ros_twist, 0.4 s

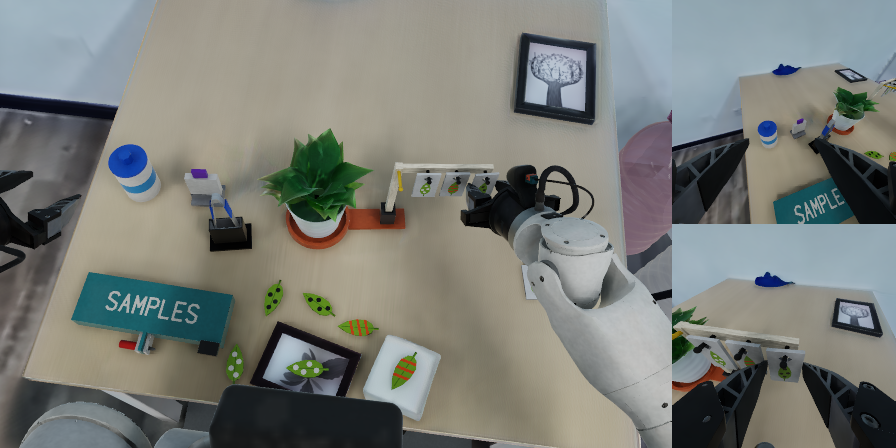R 504 -203 166, 74 30 -60, 33 -94 -6, 41. L 356 415 285, 77 -29 -57, -34 -94 1, 80. Camera 20 -25 988, 43 6 -90, 13 -99 0

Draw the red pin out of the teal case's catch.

right_twist: {linear: {x: 0.002, y: 0.000, z: 0.001}, angular: {x: 0.01, y: 0.00, z: 0.00}}
right_gripper: {position: 0.052}
left_twist: {linear: {x: 0.000, y: 0.000, z: 0.000}, angular: {x: 0.00, y: 0.00, z: 0.00}}
left_gripper: {position: 0.080}
